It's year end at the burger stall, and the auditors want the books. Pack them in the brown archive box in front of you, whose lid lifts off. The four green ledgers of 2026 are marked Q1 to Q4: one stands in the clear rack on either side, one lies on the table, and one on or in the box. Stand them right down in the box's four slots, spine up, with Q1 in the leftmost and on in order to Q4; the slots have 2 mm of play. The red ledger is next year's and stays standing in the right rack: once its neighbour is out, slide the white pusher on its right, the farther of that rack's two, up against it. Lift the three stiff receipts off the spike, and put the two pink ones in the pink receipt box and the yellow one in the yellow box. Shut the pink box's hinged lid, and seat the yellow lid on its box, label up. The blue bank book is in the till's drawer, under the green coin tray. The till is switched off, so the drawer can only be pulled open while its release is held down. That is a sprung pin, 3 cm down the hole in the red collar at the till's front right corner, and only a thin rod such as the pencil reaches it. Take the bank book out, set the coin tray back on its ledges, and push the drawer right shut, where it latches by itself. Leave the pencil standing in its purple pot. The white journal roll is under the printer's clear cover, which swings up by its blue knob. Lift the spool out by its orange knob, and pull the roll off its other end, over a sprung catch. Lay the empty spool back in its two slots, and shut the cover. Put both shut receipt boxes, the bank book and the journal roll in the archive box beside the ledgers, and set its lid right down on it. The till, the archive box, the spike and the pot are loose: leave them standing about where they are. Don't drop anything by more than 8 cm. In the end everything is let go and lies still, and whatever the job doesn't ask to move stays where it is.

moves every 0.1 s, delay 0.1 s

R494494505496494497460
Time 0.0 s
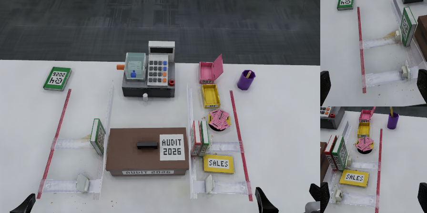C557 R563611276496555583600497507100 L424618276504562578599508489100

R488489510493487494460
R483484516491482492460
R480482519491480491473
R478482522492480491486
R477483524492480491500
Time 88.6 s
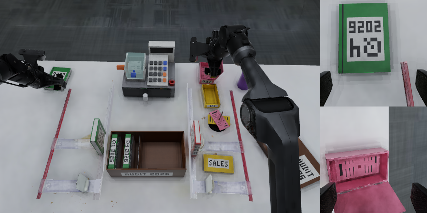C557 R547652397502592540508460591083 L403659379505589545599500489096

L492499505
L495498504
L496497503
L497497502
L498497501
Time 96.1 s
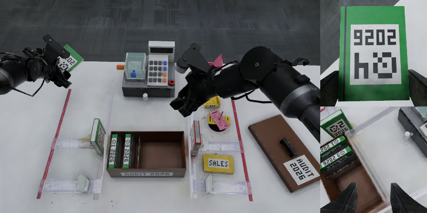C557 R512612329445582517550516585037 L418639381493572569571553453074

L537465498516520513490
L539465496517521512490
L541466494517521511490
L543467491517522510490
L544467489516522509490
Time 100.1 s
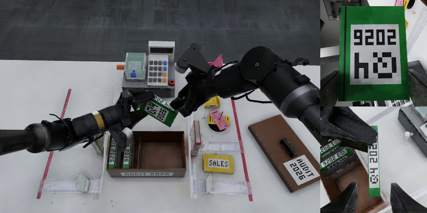C557 R512612329445582517550516585037 L496629336582523553477597493074

L507493499501502496490
L507493499501502496490
L506493499501502496490
L505493500501501496490
L503494501
L502496501
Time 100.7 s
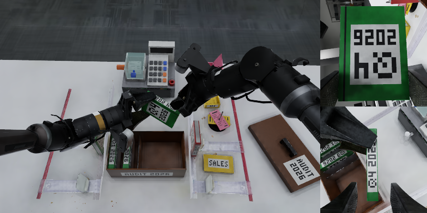C557 R512612329445582517550516585037 L498628335583520552480598494074

L501497502
L500499502
hold
hold
hold
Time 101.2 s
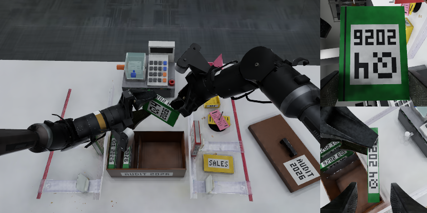C557 R512612329445582517550516585037 L498627336583519552481598494074

hold
R495507502
R490512504501499501500
R488515505
R491514505
R493514505
R494513505
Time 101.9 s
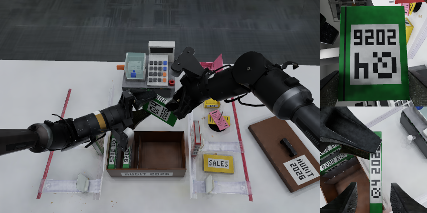C557 R509615330444581518549515586037 L498627336583519552481598494074

R494513504
R495512504
R495511503
R495511504
R496511503
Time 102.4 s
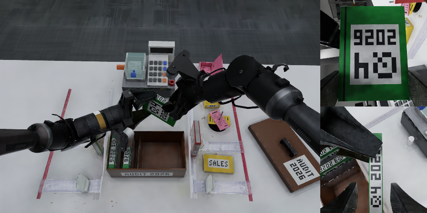C557 R507618330444581518549515586037 L498627336583519552481598494074

R496510503
R498508502
R499507502
R499506502
R499505502
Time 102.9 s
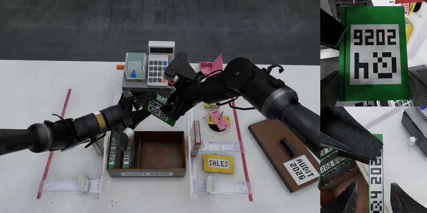C557 R506620331444581518549515586037 L498627336583519552481598494074

R500505502499500499471
R500505502499500499471
R500504502499500500484
R499503500499499500493
R499502500499499500493
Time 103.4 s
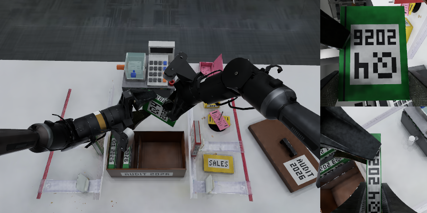C557 R506620331444581518549515586016 L498628336583520552481598494074

R499501500500499500493 L500498500
L500498499
L501498499
L501498499
L501498499
L500498499
L501498499
L501498499
L501498499
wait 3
L501499499500501500520
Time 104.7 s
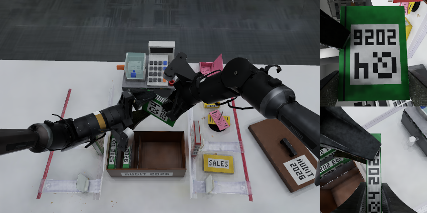C557 R506621331444581517549515586016 L498628336583520552480598494074

L501499499500501500520
L500500500500501500513
R501498500 L499504500
R501498500 L499504500
R501498500 L499503501
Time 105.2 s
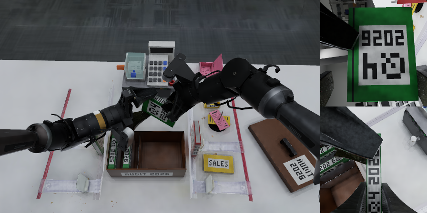C557 R506621331444581517547515587016 L498627335583519552481598494092

L487501494
R501498500 L475499487
L467497480
L463496478
R495499496498508499490 L460496481499497502500
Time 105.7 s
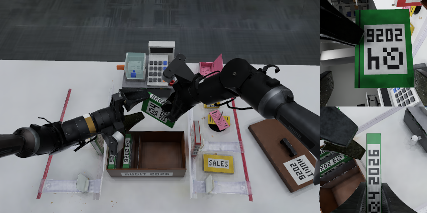C557 R506622331444581516548516586016 L491623330585516551483598496093

R490500491496515499490 L457497485498496503500
R491499492497514499490 L467501491497496503500
R492498494498515499490 L469498501497493502500
R491497494498515499490 L468494510497490502500
R492497495498516499490 L465491515497489502500
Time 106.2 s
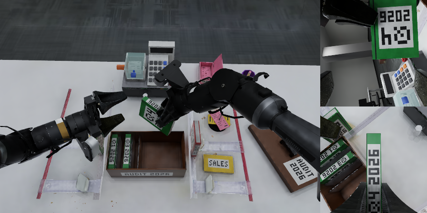C557 R503623327449584519561519577016 L479618327582516554484599496093

R490497493498517499490 L463491519496487503500
R489497493498519499490 L462490521497487503500
R490497495498517499490 L467493519497488503500
R489497494498518499490 L478500513497492503500
R487496492498520499490 L487505507497494503500
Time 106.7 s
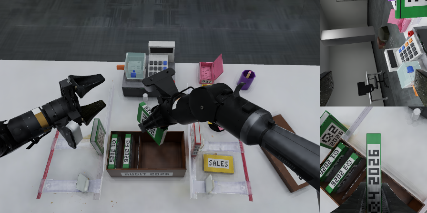C557 R498625322458588523577521560016 L468610334575516564485599494093

R484494491498523500490 L491508504497496503500
R483493491498524500490 L492509504498496503500
R483495490496524499490 L492509504498496503500
R484499489495524498490 L492509504498496503500
R485501489495523498490 L494508503498497502500
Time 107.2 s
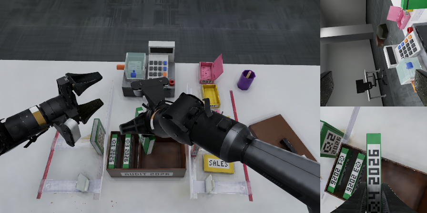C557 R492624316470591529593521531016 L466610335574517566484598492093

R487501490496521498490 L496505502
R489500493497517498490 L498504500
R492502496498512499490 L499503500
R495505499499507499490 L499502500
R496506500500505499490
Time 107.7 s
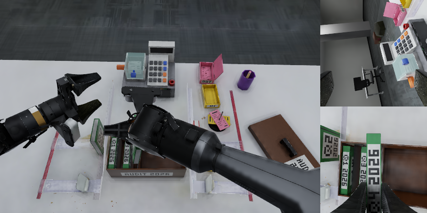C557 R488625311479593529598520506016 L465612335572519567482598491093

R496507501500504499490
R496506501500504499490
R495506500500504499490
R496503501
R498501503
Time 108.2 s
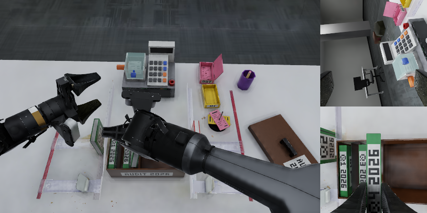C557 R487629310482594528598519498016 L465612335572519567482598491093

R499499504
R499498504
R498498503
R498498503
R499499503
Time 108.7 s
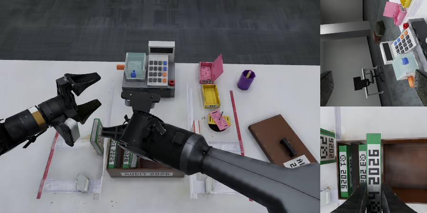C557 R487629311483594529598519498016 L465612335572519567482598491093

hold
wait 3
R499501500
R499502501501499500490
R499502501
hold
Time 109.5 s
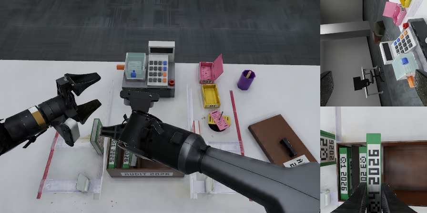C557 R487629311483594530598518499016 L465612335572519567482598491093

R499501500
R499502500
R498504500
R499507500
R499512500
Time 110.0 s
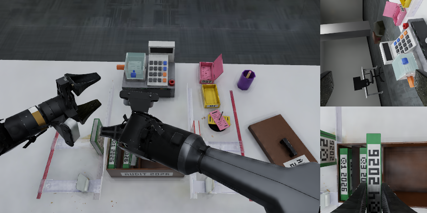C557 R486629311483594530598518500016 L465612335572519567483598491093

R500517499
R500512505
R500506510
R499501509
R499499507
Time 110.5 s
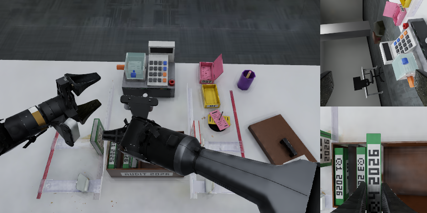C557 R486634312484594530598517500016 L465612335572519567483598491093

R498501501504501501490
R497503497508501501490
R498506495512502501490
R499506495513503501490
R499508495509502502490
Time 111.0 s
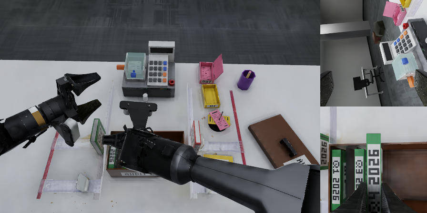C557 R486637311485591538599516500016 L465612335572519567483598491093

R499510495505501502490
R499507496
R500503498
R505502499
R508502499
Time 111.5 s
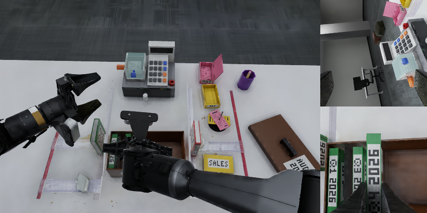C557 R486640310484589544598518500016 L465612335572519567483598491093

R508501499
R506498500
R502499500501501494490
R499500500501501490490
R498501501501501488490
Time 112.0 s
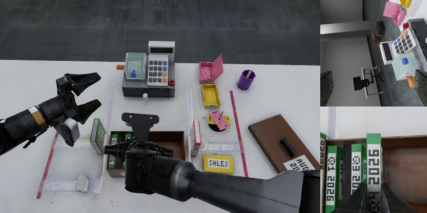C557 R486641309485589544599517500016 L465612335572519567483598491093

R497502500501501489490
R497503501500501490490
R497503501500501491490
R498502501500501493490
R499501499500501495490
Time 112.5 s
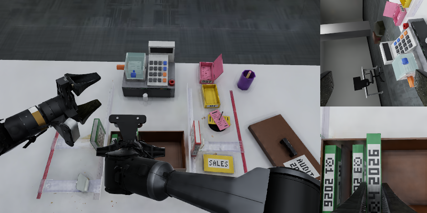C557 R484643310496589545600504500016 L465612335572519567483598491093

hold
R501498499
R501498499
R502498500
R502499500
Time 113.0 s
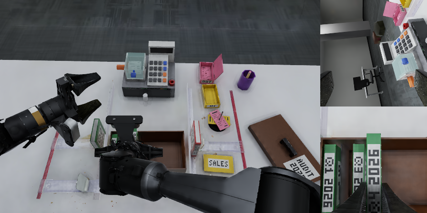C557 R483643310499589545600501500016 L465612335572519567483598491093

R502499500
hold
hold
hold
hold
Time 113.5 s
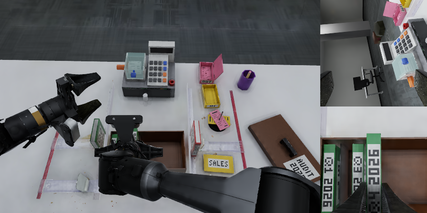C557 R483643309500590545600501500016 L465612335572519567483598491093

hold
R500505500 L491502512500494503500
R499510500 L482504525499487505500
R499511500 L481504526499486505500
R499514501 L476504530499484507500
R500516501 L474505532498482507500
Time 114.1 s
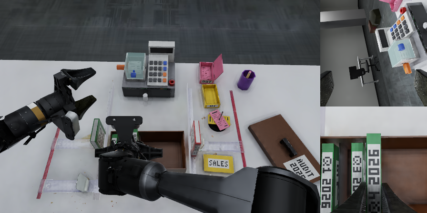C557 R483644309500590544600500499016 L460613341563523574481597487093

R500514501499499500490 L479504525498486506500
R500510500 L476506525496484507500
R499506500 L473507525495483507500
R499504500500499501514 L468510526492480508500
R500504500500499501511 L466512524490479507500
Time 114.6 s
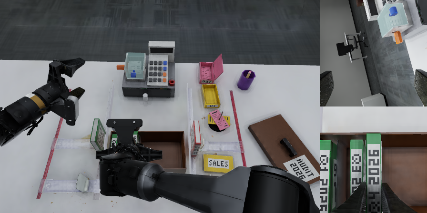C557 R483647309500590544600500499018 L448617353539533586477594474093

R500504500500499500507 L467514519488480507500
R500503500 L469516515487480506500
R501494500 L472518509485482505500
R501485500 L475519504484483504500
R501486500 L480520498482484502500
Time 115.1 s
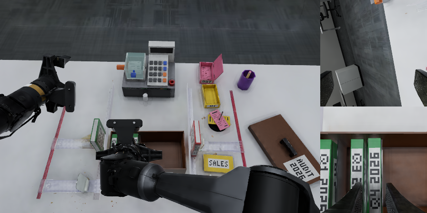C557 R483648309500590544600500501026 L436623359514549586481587454093

R500488500 L484521494481485501500
R501493500 L490522489479487499500
R502495500 L495522485478489499500
R502495499 L503521480477492497500
R502495500 L507520477477493496500
